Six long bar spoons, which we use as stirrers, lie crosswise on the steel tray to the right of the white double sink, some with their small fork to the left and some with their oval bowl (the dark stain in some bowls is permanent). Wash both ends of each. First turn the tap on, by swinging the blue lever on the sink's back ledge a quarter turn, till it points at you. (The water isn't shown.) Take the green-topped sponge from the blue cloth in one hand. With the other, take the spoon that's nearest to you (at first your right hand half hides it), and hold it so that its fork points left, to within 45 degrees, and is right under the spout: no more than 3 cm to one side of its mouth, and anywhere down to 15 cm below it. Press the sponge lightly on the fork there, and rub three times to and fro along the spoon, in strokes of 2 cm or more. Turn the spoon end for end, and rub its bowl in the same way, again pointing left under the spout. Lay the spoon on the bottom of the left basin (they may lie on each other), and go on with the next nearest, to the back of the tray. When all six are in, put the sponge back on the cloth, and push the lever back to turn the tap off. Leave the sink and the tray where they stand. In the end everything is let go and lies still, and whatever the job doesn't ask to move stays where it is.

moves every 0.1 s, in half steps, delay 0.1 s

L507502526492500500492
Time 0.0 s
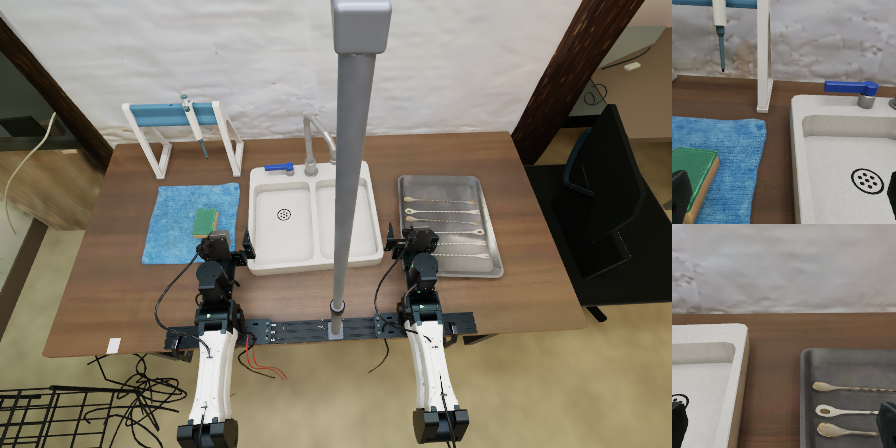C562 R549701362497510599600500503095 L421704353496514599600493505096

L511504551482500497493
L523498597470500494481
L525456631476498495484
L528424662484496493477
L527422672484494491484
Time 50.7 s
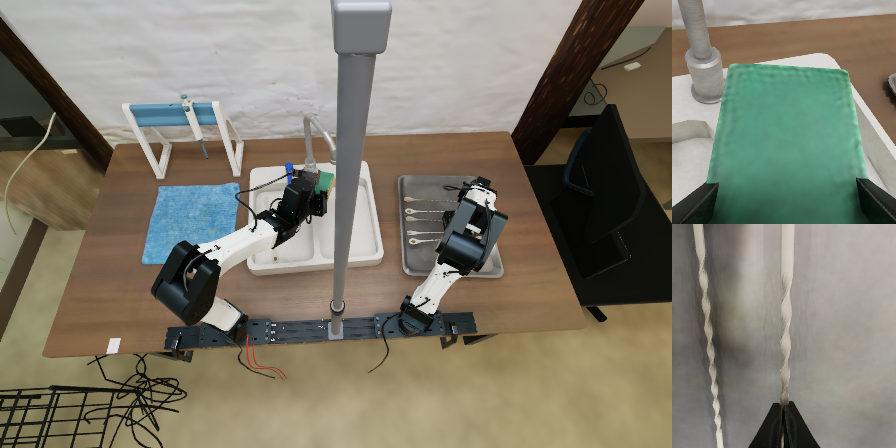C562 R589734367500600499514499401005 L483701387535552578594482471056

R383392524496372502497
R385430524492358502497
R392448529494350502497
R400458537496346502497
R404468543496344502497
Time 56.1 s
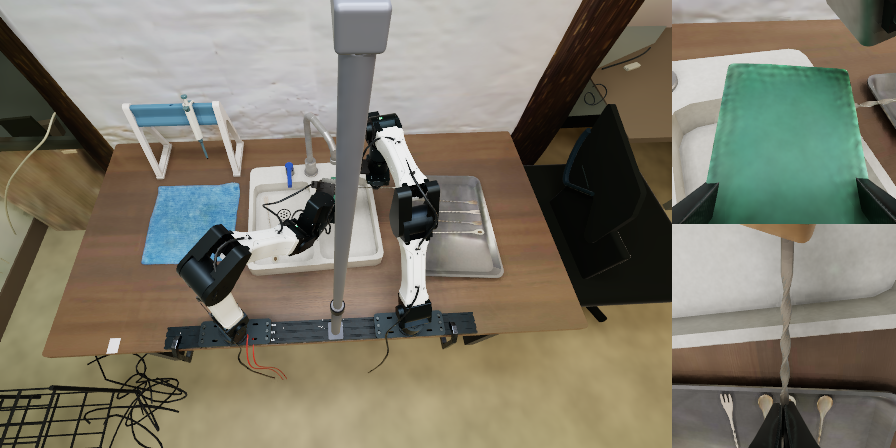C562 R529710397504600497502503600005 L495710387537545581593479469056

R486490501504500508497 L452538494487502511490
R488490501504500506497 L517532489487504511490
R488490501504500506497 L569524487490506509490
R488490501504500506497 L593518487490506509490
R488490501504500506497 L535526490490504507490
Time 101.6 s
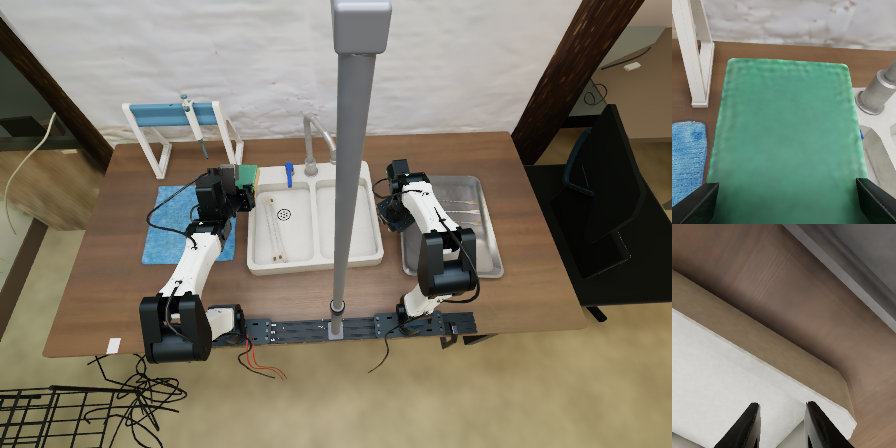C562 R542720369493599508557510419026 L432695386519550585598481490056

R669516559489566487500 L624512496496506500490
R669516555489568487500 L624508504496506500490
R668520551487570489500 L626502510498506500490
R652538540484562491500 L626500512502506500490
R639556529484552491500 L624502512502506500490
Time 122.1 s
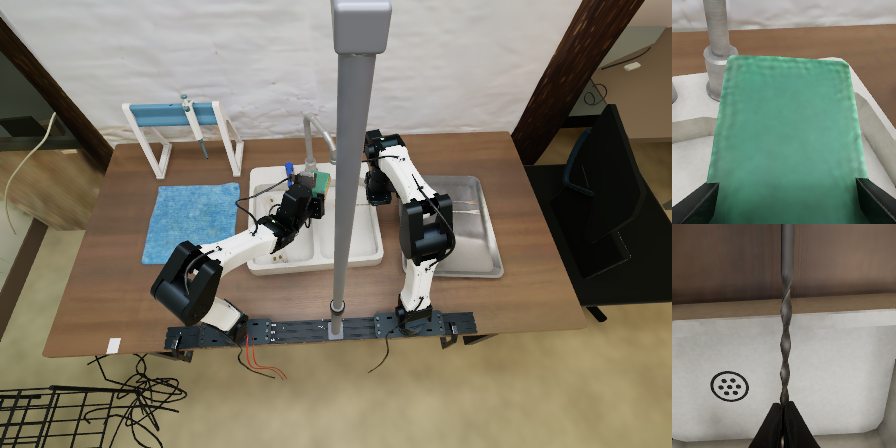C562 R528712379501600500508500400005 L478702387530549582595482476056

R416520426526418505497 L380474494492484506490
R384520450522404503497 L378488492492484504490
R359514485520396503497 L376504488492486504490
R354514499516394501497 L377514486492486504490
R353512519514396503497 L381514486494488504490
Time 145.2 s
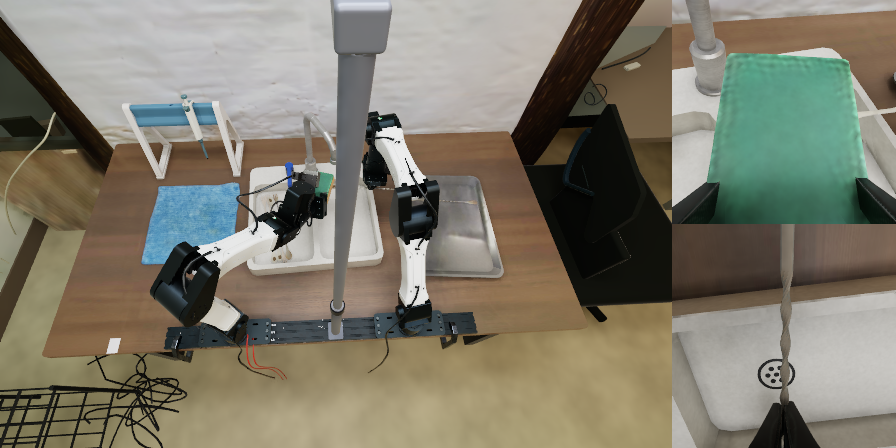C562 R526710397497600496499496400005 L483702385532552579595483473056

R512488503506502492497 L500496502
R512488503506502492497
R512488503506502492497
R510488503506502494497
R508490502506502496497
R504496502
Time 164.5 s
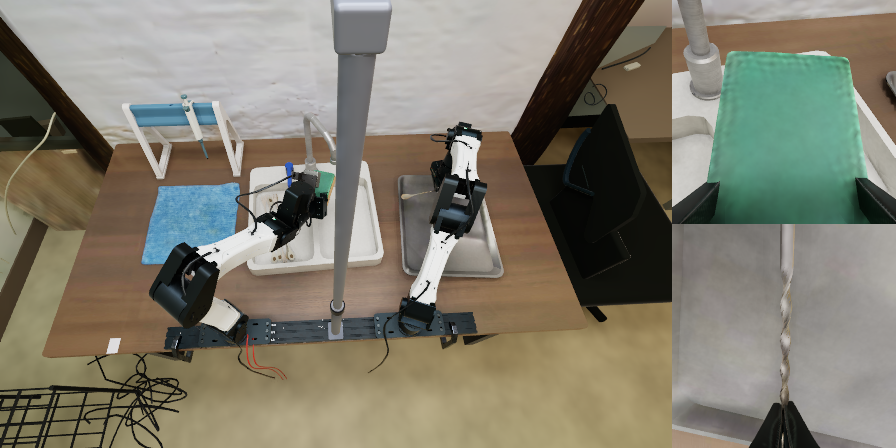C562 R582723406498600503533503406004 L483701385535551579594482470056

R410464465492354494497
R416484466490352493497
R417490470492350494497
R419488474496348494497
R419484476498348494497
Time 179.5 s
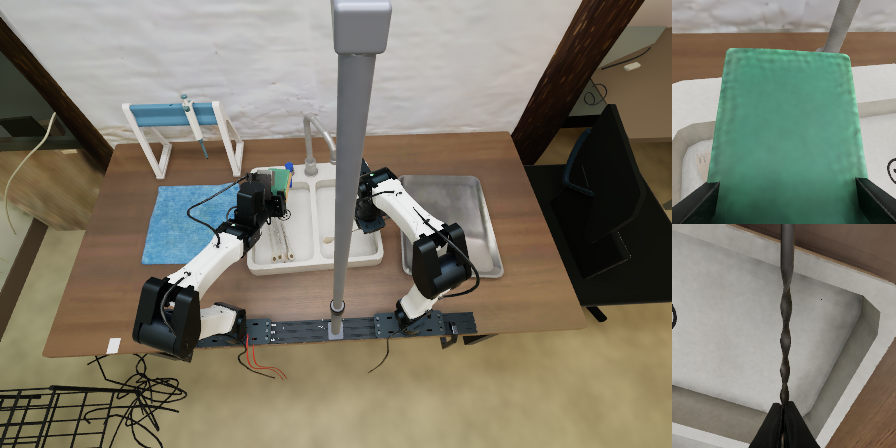C562 R516714363495600508546509412005 L448701385519551584598485486056

R359502519518396503497 L371530473498502504490
R354504535516396505497 L375524476502504504490
R355504549515396511497 L381524478502506504490
R355502555513394515497 L383522482504506504490
R359502565509394520497 L383522486506506504490
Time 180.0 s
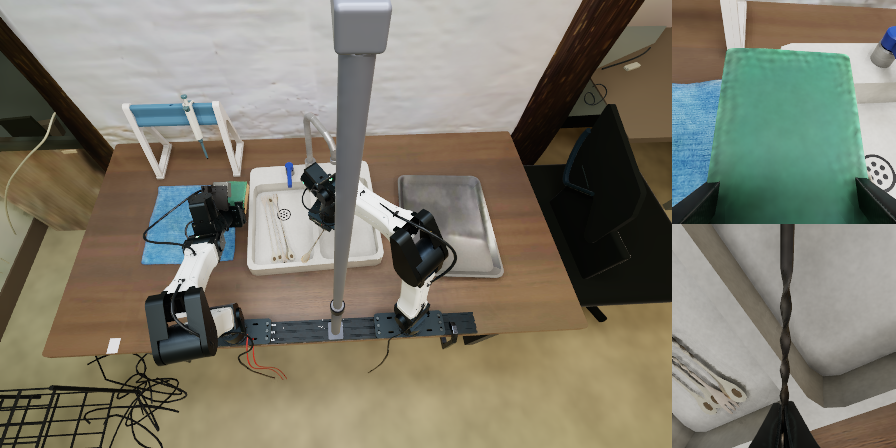C562 R487714365485598509590517459005 L416710380509556583599487498056

R360504571503392524497 L380526488506506504490
R368508569497392524497 L380524488506508504490
R373512562491390524497 L378516494508508506490
R420514530491420516497 L422492506512512507490
R474516499490450505497 L467472514516514507490
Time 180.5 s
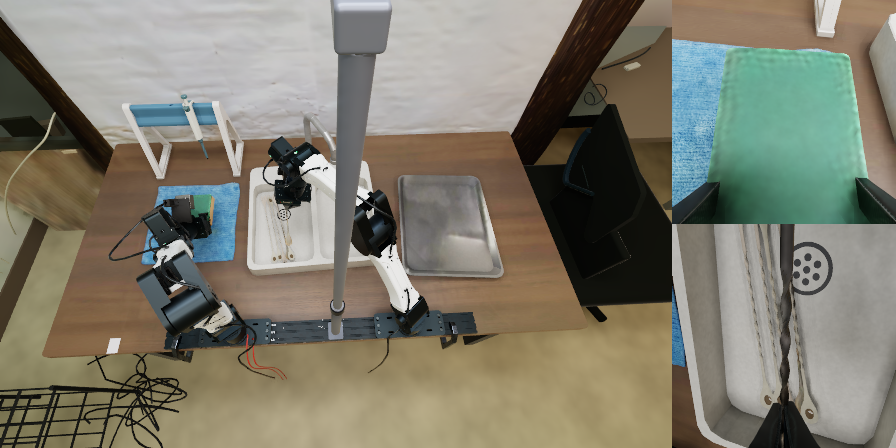C562 R456714382466594498592533520005 L388720375502559581599487507056

R520516471486476495497 L503466514514516505490
R515506485492488498497 L509470512512512503490
R506506500498494502497 L507472512510510503490
R502506506 L505474510508508502490
R502506508 L505474510508508500490
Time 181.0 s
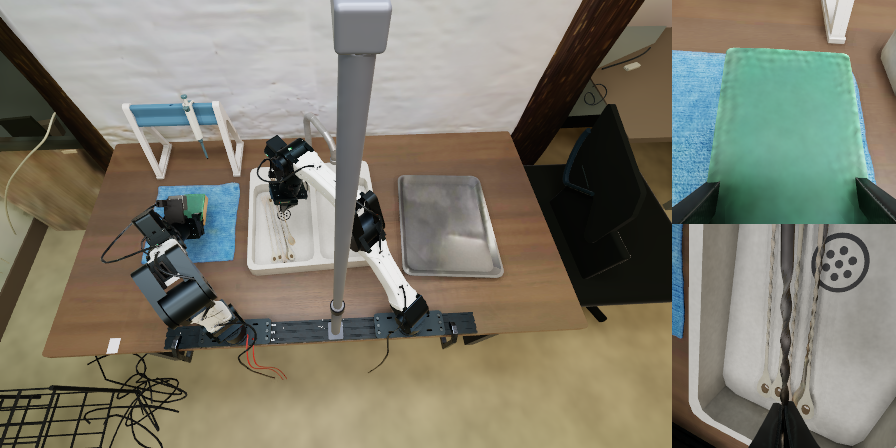C562 R456715380468594488588534532005 L385719375503557582599489503056

R502506508 L505476510508506500490
R502506508 L505476510508506500490
R502506508 L503476510508506500490
R502506508 L506476508506506500490
R502506508 L506476508506506500490
R502506508 L506476508506506500490
R502508508 L506478508506506498490
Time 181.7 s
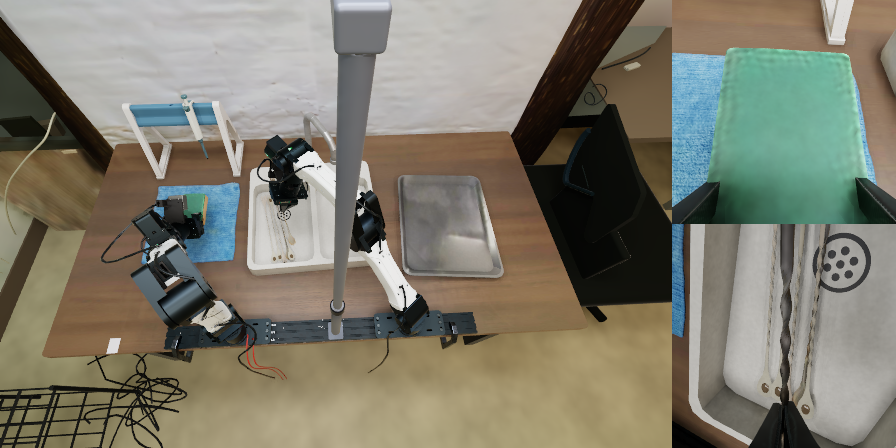C562 R456715380468594488588535533005 L385719375503556583599490503056

R500506506 L506476508506506498490
R498504504 L506476508506506498490
R498504504 L506476508506506498490
R498504504 L506476508506506500490
R498504504 L506476508506506498490
R498502504 L506480506506506498490
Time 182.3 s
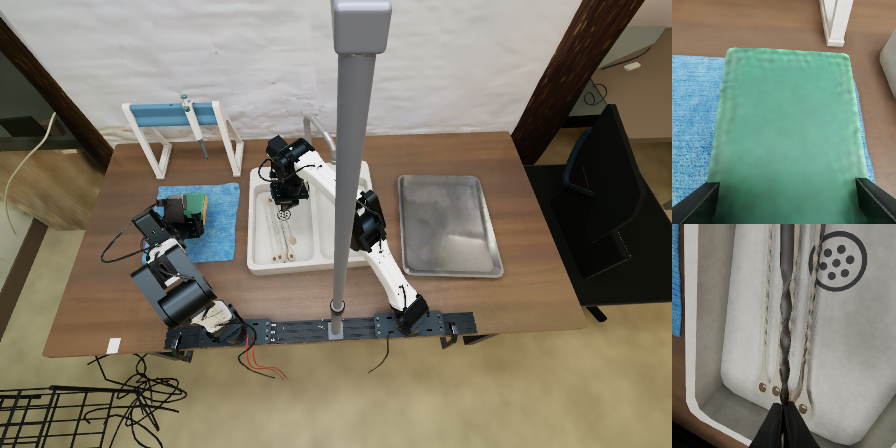C562 R456715380468594487588535533005 L385719376504556583599490502056

R498502504 L506484504504506498490
R498502504 L506484504504504500490
R498502504 L504486504
R498502504 L504486504
R498502504 L504486504
R498526504502500494497 L504486504
R498552504505500488497 L504486504
R500598504509500476497 L504486504
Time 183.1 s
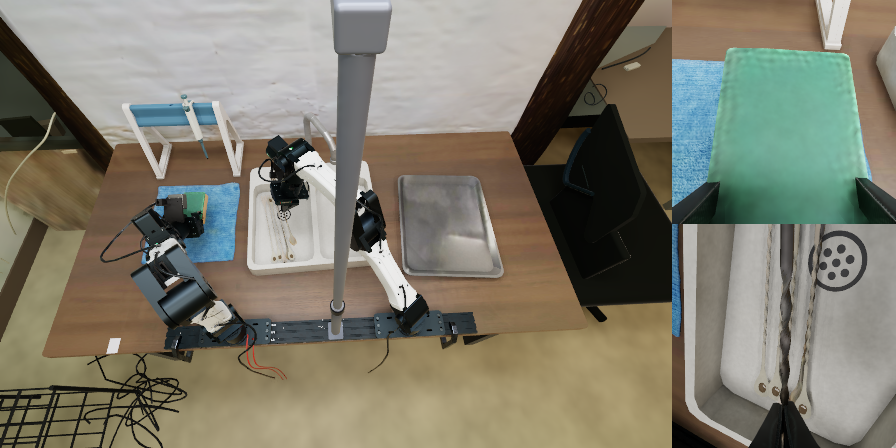C562 R456716380468594487588534533005 L385718376505555583599490501056

R502638508514500467497 L502486502
R498644508516500465497 L502490502
R493640512518500469497 L502494500
R497614514515502475497
R499586518513504483497
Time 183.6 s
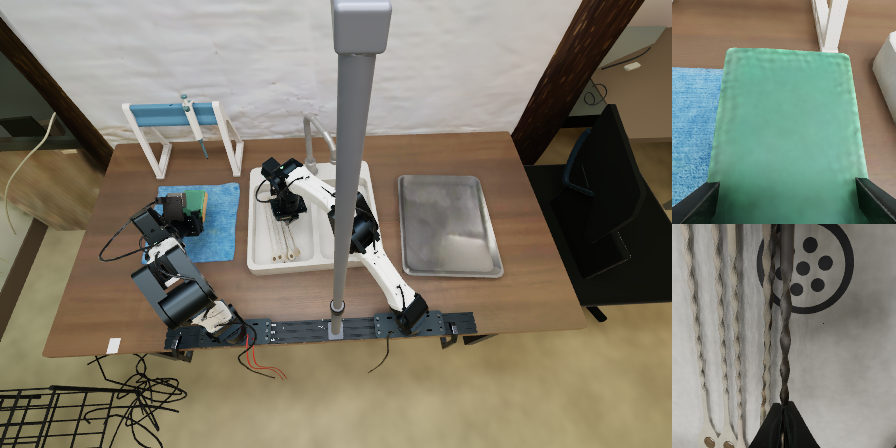C562 R457738379485598490592518535005 L385717377505554584599490500056

R499554518511504489497 L502520498
R499538512508502492497 L502542498
R502532504504502492514 L502584498
R502532500502502492512 L504628496
R506506492500502494509 L504636494
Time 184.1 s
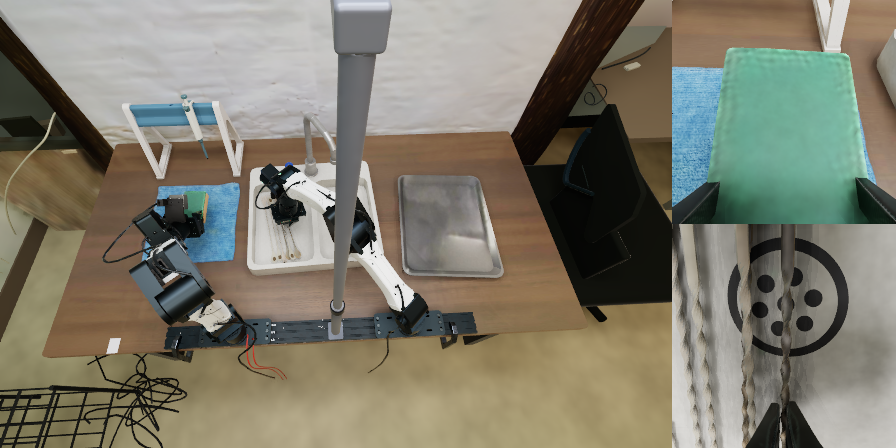C562 R457743381487599495593514535011 L385723377505554584599490500056

R507480488 L500612498
R513432477500502498500 L494568506510500507490
R516382471500502502500 L492548508512500509490
R538356454504522504507 L496526504510500507540
R559352439508542506507 L500516498506500504540
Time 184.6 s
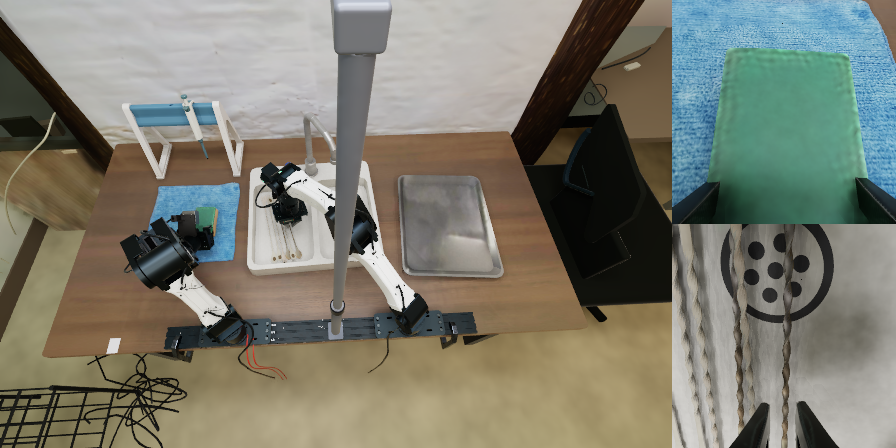C562 R459737379489599493593512534017 L385742377507555583599488500060

R592398425510566503514 L504510494502500502532
R606446429512582499511 L507514490
R617488452514590497517 L509518486
R621502474516592495512 L509520486
R628500501518584497518 L509504478
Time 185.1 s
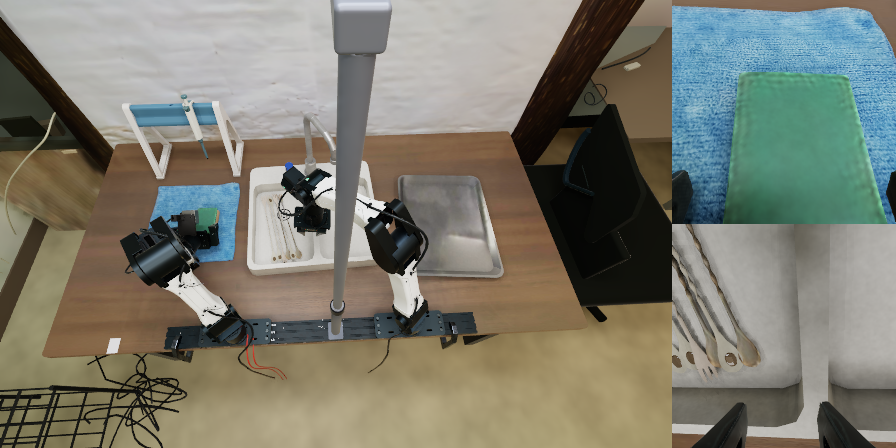C562 R481721361490599498599510497040 L385741378505553585600491499095

R639492521518578499512 L510486468
R646492534516570499517 L508448456494498496500
R649494532512562497511 L508416452494498496500
R647496530510552495517 L508396470486496491487
R647498528508544494512 L514396491479494485487
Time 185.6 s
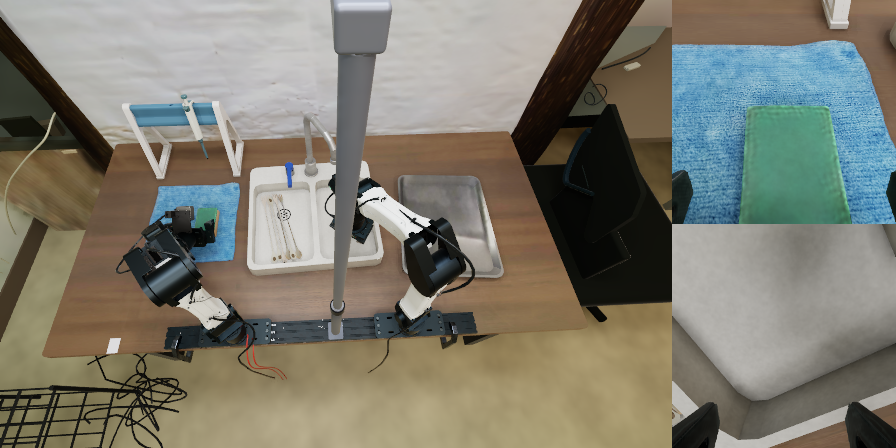C562 R511721362492599507587511452067 L385727375504550587600495499092

R645496529506536492516 L547416520471492478479
R643492531504526492511 L580444532463488476485
R636488535504514492515 L616494536457484474480
R632486533502504494510 L618522536457476476487
R585486522502496494506 L612536538461470480483
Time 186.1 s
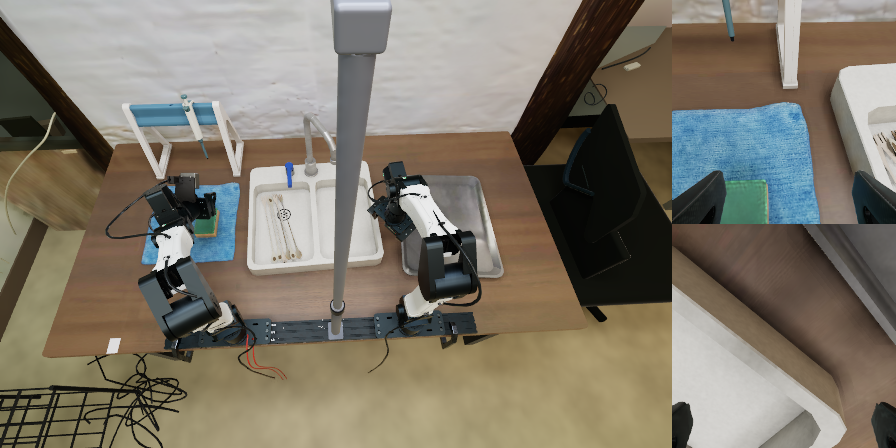C562 R540720368495599510570511430093 L400705386511556582599490494059

R537488516502490496500 L604532543467466486489
R506498506498488496500 L597528553472466491483
R498502502496492496500 L595530559474466493488
R500500504498496496500 L593530561476466493483
R500500506 L595528563476466495488
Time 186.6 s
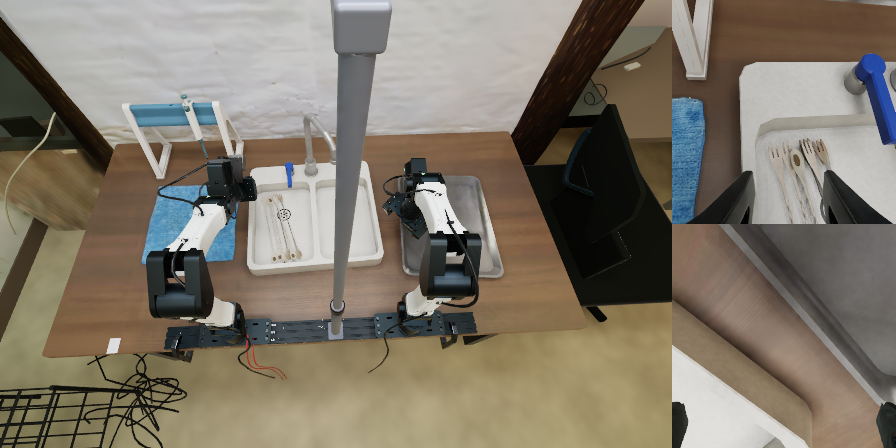C562 R549718370496599512571511431095 L432705397513567573598482499032

R500500506 L597526563478468495483
R500500506 L599526561478468495488
R500500506 L591542555478470497489
R500500506 L584556550478472499495
R500498506 L554584535480474503500
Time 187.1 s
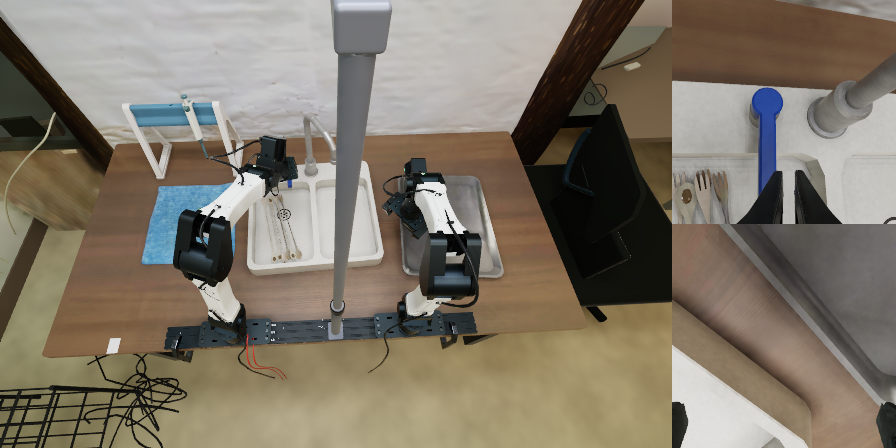C562 R549719370496599511571511431095 L460705412513572568597476507006

R500498506 L529604522484478505500
R500500504 L496588508488480505500
L482558507494482506500
L478532507498484506500
L478526505500486506500
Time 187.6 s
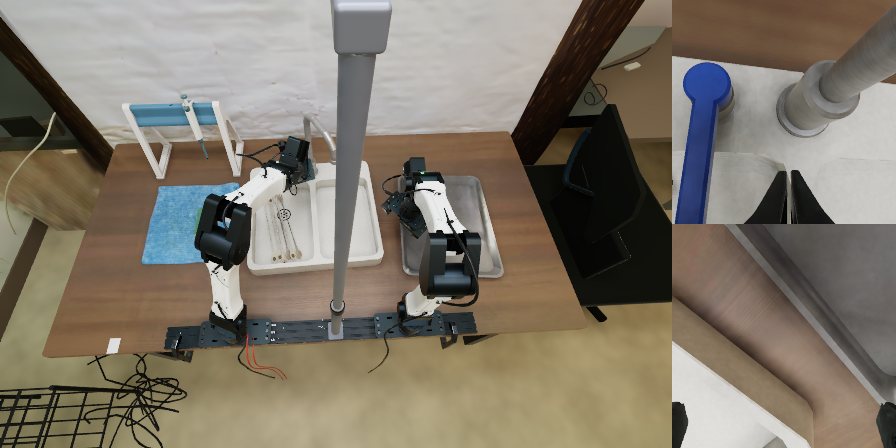C562 R548718370496599512572511431095 L468715415511577562596476513004

L480528505498488508500
R504500502 L480528503498490508500
R504500502 L480530503498490508500
R504498502 L480530503498490508500
L480528503498490508500
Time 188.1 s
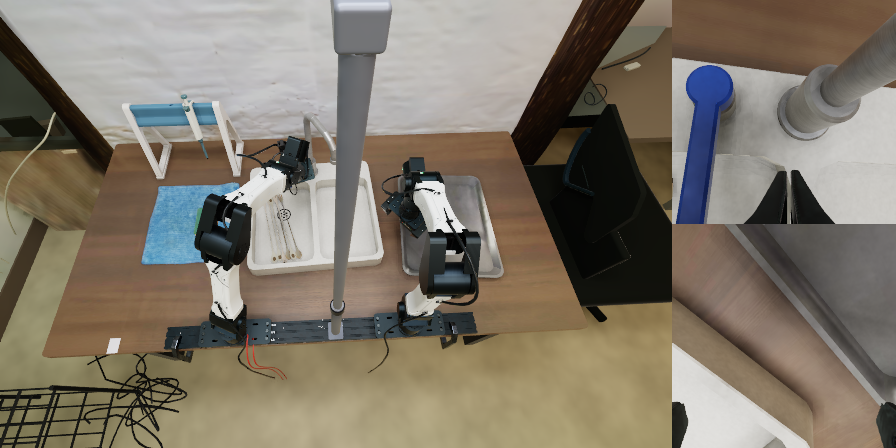C562 R548719370496599511572511431095 L468715415510577563596476514004

L480530503498490508500
L480530503498490508500
L480530503498490508500
L480530503498490508500
L480530503498490508500
L482530501496490506500
L486528497496494504500
L490520497496496504500
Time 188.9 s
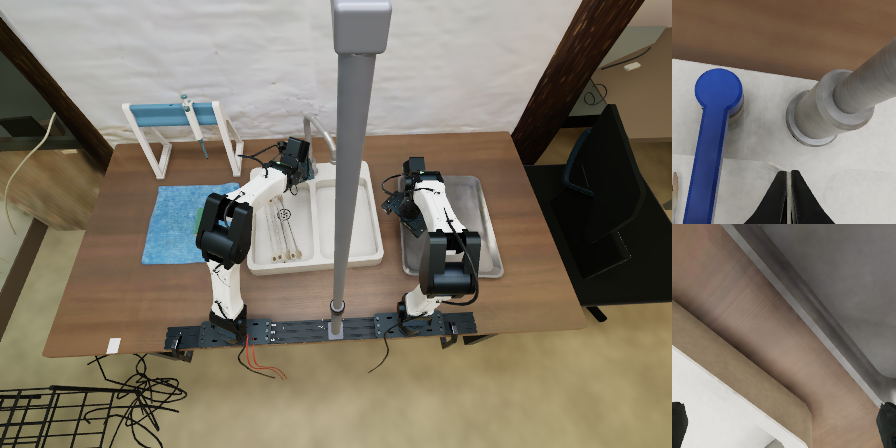C562 R549718370497599511572510431095 L467717416507577563596477517004

L492510498
L494508498
L494508498
L494508498
L496508498
L496508498
L496508498
L496508498
L496524498
L496540498
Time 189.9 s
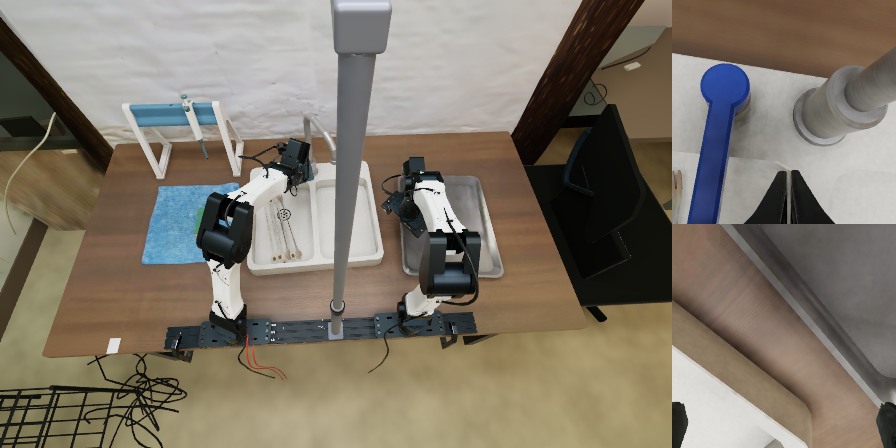C562 R549718370497599511572510431095 L466718416505577563596479518004

L496554498
L498558500
L490538499
L480518499
L472500499506500496500
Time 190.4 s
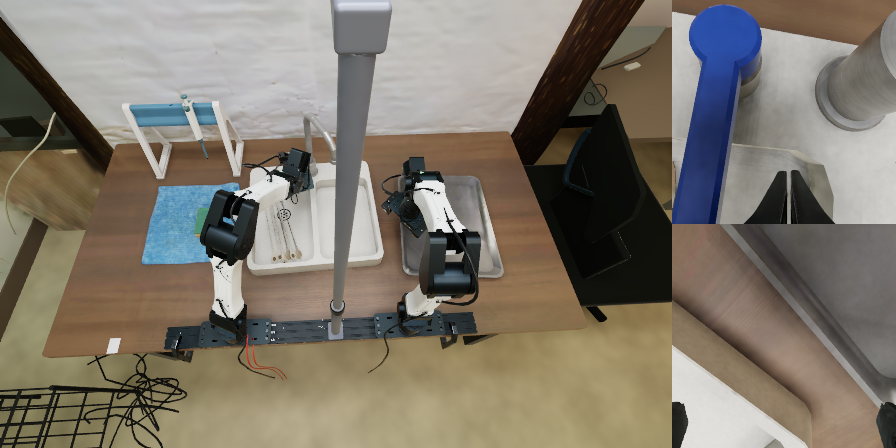C562 R549718370497599511572510431095 L465728413504580560596481519004

L466488498506500496500
L462478500506502496500
L456470496506502498500
L442472495498502498500
L430472496492504498500
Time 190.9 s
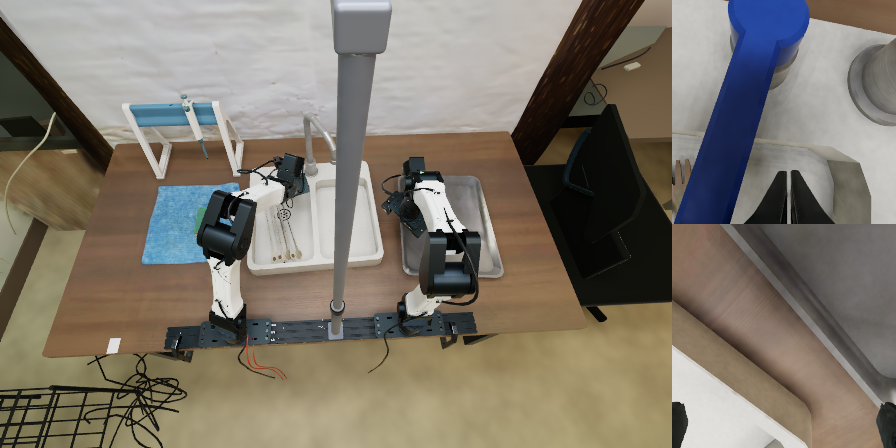C562 R549718370497599511572510431095 L461731412506579561596479519004

L419474508486504497500
L415474514482506497500
L426474528480506497500
L440482537478510497500
L456496542480510497500
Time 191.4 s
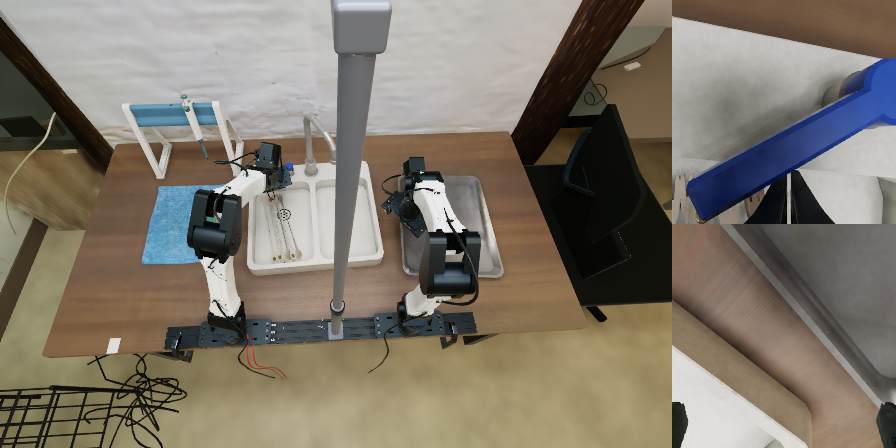C562 R549718370497599511572510431095 L447728416508584553595478521004

L466498540482510497500
L476498539488508497500
L484492543494506498500
L488486533
L490480534508504498500
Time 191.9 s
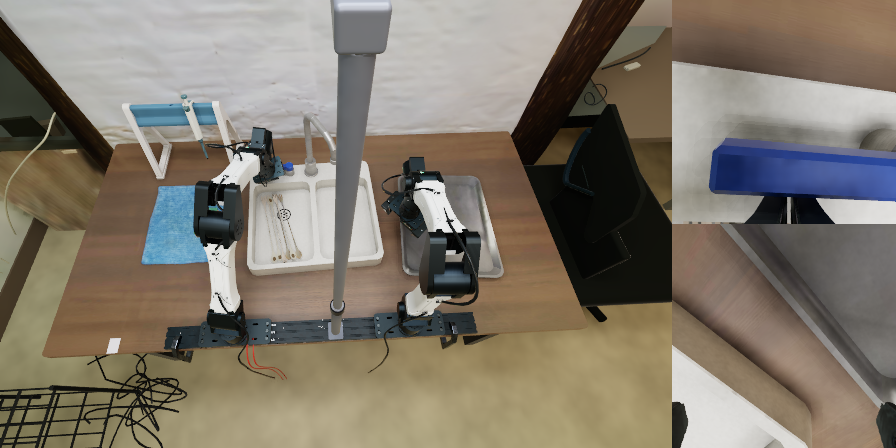C562 R549718370497599511572510431095 L442730422510591541596480521004

L493468520514502497500
L494460508514502497500
L493444480514502497508
L493424450514502497508
L485410433512502499526
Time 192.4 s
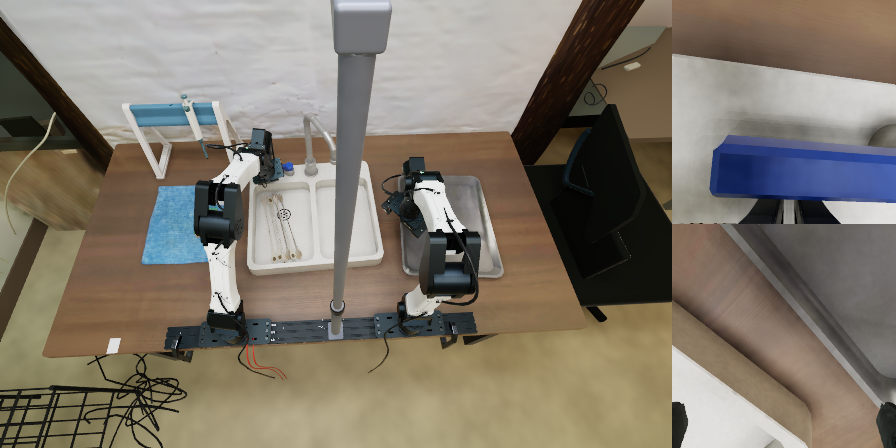C562 R549718370497599511572510431095 L442731419510591540596480521009

L481400439514502499522
L479404445512502499532
L475420439508502498521
L473430433504502498532
L474436425502504498522
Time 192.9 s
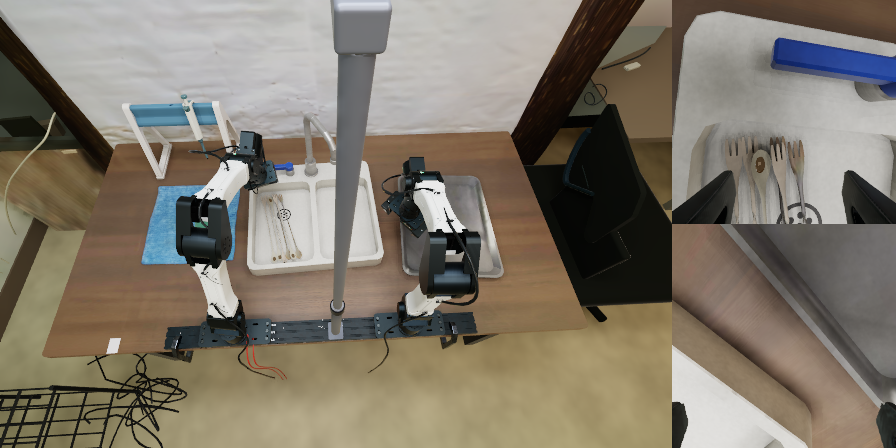C562 R549718370497599511572510431095 L439718408510589545596479521058

L478432425502504498532
L480432423500506498521
L489448443500506498511
L496468462500506498500
L501486476498506496500
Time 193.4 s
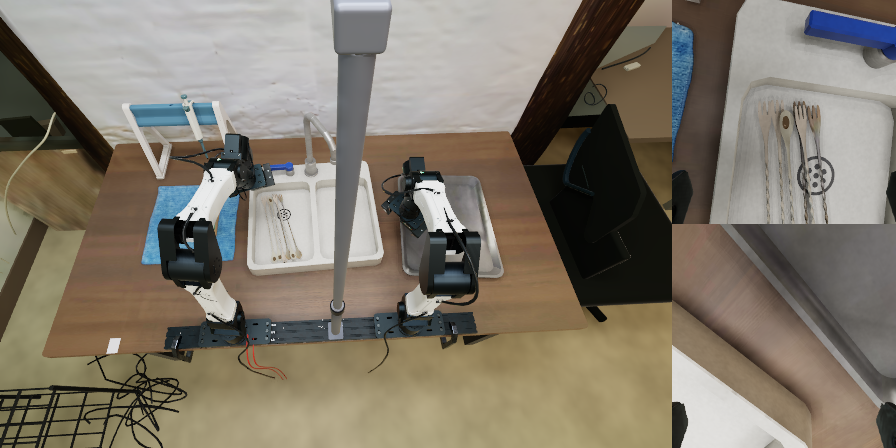C562 R549718370497599511572510431095 L434708397508588547596480521095

L503492480498506496500
L503486484500506496500
L503486486500506496500
L503484486500506496500
L503484486500506496500
L503484488500504496500
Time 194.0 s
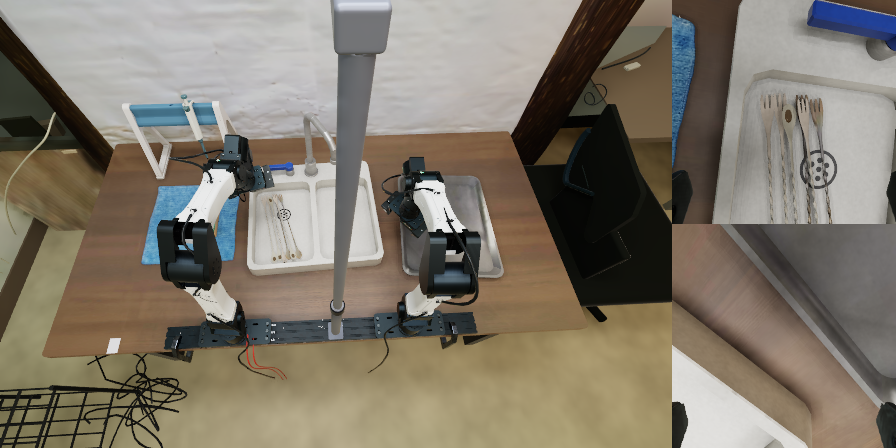C562 R549718370497599511572510431095 L433708396509589545596480521095

L505484488502504496500
L503484488502504496500
L503484490502504496500
L505482490502504496500
L505482490502504496500
L505482490502504496500
L505482490502504496500
L505482490502504496500
L503482490502504496500
L502484492
L500490496
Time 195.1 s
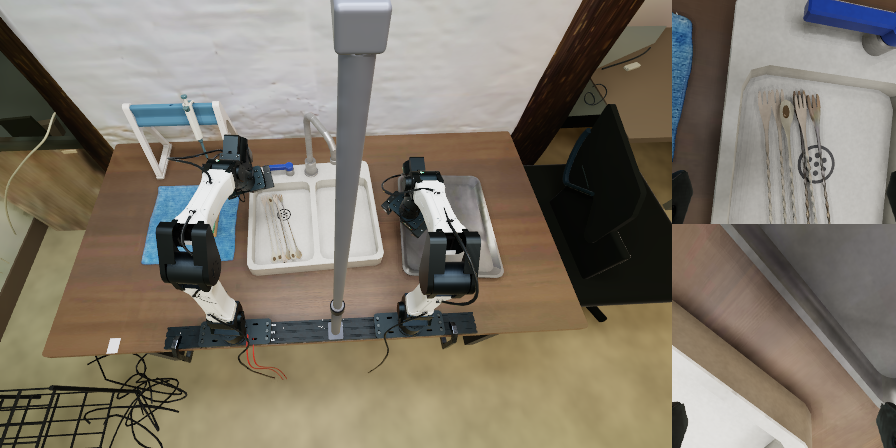C562 R549718370497599511572510431095 L434707395510589545596479520095

L500496496
hold
hold
hold
hold
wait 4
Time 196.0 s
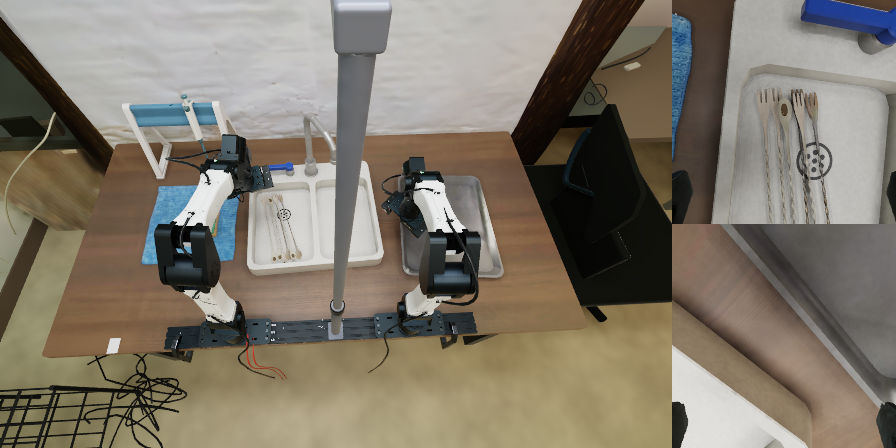C562 R549718370497599511572510431095 L434706394511589545596478519095

hold
hold
hold
hold
hold
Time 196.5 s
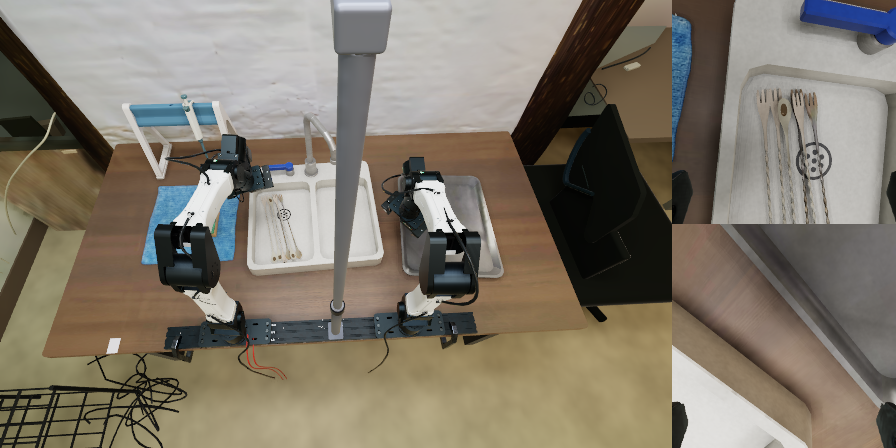C562 R549718370497599511572510431095 L434706394511588545596478519095

done
